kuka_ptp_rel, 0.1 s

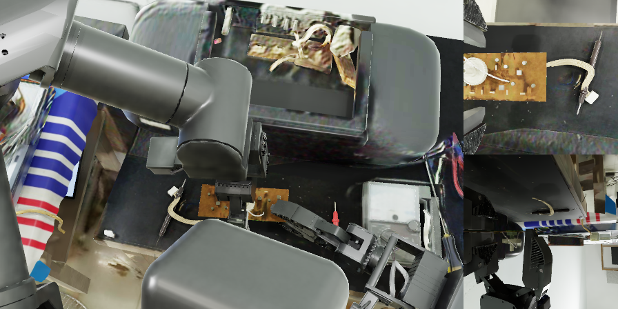R joints 19 -22 -6 -114 66 -65 10, 293 -30 80, 34 93 -15, 6 14 99, 3. L joints 65 159 62 -118 -75 -57 -3, 301 24 64, -6 -15 -99, 100 4 -6, 76. Camera 42 8 1016, 34 6 -94, 17 -99 0

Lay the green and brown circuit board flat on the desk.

R: PTP_REL {A1 0.12, A2 0.00, A3 -0.03, A4 -0.09, A5 0.05, A6 0.05, A7 -0.03}
R: GRIP(0.0)
L: PTP_REL {A1 -0.01, A2 -0.01, A3 -0.06, A4 -0.02, A5 0.02, A6 0.02, A7 -0.05}
L: GRIP(41.2)
